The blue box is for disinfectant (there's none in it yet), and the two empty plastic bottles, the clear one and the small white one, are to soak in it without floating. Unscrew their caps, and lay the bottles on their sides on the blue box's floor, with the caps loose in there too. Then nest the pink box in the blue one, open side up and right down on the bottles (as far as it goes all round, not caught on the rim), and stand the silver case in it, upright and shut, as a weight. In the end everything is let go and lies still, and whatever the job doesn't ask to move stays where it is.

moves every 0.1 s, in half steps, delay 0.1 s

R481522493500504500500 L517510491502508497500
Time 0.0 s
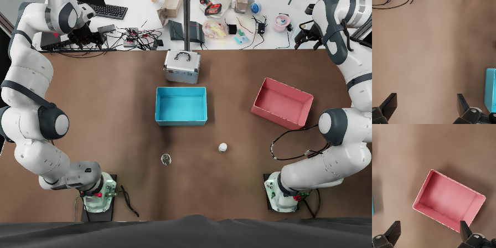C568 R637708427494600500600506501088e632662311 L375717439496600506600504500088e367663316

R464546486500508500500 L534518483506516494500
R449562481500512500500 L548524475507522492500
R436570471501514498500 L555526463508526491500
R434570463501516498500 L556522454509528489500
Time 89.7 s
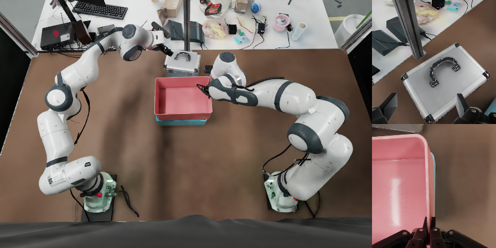C568 R529778403488599500599512502004e605668314 L468758473542581541570500429088e356717362

R477508519500506500496
R478508517500506500496
R481508516
R487508513
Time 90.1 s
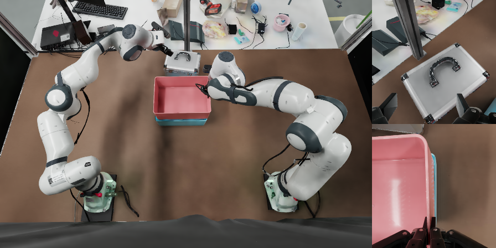C568 R528778403488599500599512501004e604669315 L468758473542581541570500429088e356717362

R495504509
R501500505
R506496501
R507494500
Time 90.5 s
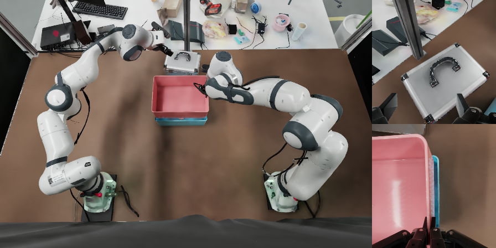C568 R525780405488599500599512499004e602671317 L468758473542581541570500429088e356717362

R507496497
R505496496
R503496495
R503496495
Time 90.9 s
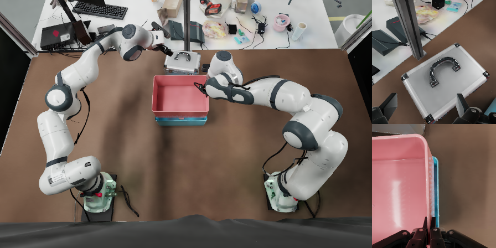C568 R526780405488599500599512499004e602671317 L468758473542581541570500429088e356717362

R503496495
R505496496
R505496496
R503502495 L512522512500502500460
R502506497497500501496 L523544523500502500460
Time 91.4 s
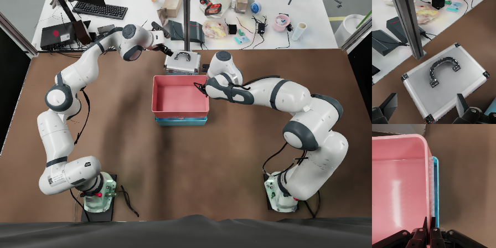C568 R525780405488599500599512500004e602671317 L468758473541581541570500429087e356717362

R500512496 L533564534500502500460
R498516496496500500496 L545574541499502497465
R497518498 L553576544501504494481
R494520499 L555576545501504491488
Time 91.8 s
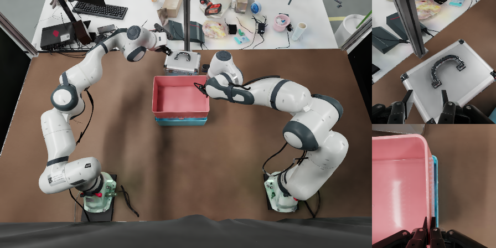C568 R526780405489599499599511500004e602671317 L469764476538583541571502430046e360718363

R492518502 L550576544501504491500
R493518503 L545574541501504491500
R492522505 L541570541501502491500
R492524505 L538566537500502493500
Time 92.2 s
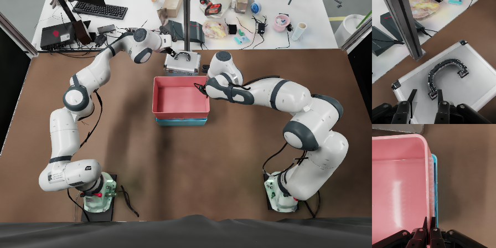C568 R526780404489599499599511500004e602671317 L475774481539583541570502429033e370725365

R492524505 L531552530501502494500
R491526507 L527548528501502494500
R491526507 L525544524501502494500
R490524508 L518538520501502494500
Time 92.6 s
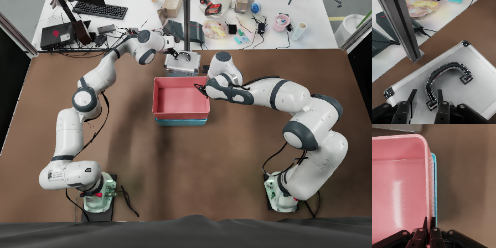C568 R526781404489599498599511500004e602671317 L479779484540582540570501429033e377730365

R490524508 L517538518501502494500
R490526508 L517538515501502494500
R488528509 L517536515501502494500
R488528509 L516534512e525520497
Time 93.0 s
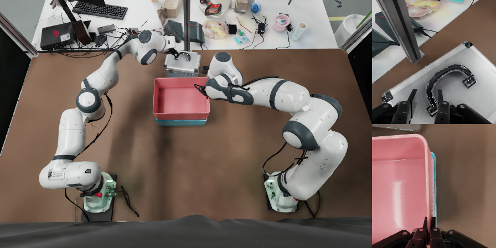C568 R527782404490599498599510500004e602671318 L480781486540582540570501429033e380732365

R488530509 L516534512e525518497
R487532511 L516532508499502495500
R487534511 L513526506
R487536511 L514518504
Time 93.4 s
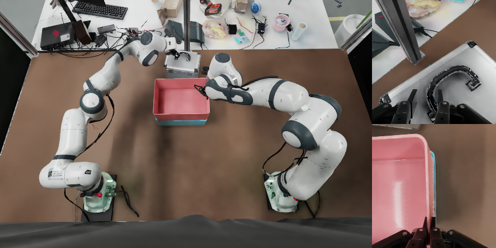C568 R527784403490599497600510500004e601671318 L481784487540582542570502429033e383733364

R487532511 L512516503499502495500
R488532509 L512518500499502495500
R488532509 L511520497497502493500
R488530509 L509520496497502493500
